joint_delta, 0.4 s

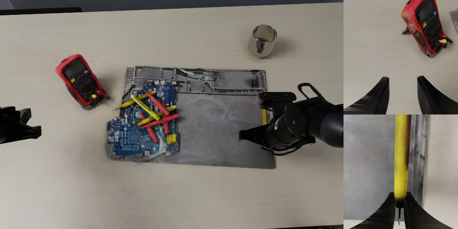R joints 19 89 -35 0 34 18, 242 -248 47, 17 -1 -99, -11 -99 -1, 8. L joints 19 61 -34 -51 38 67, 286 311 166, 72 -14 -68, -19 -98 0, 29. Camera -18 -3 715, 46 -2 -89, -4 -100 0

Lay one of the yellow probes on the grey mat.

R501541518491448507494 L500500500500500500501
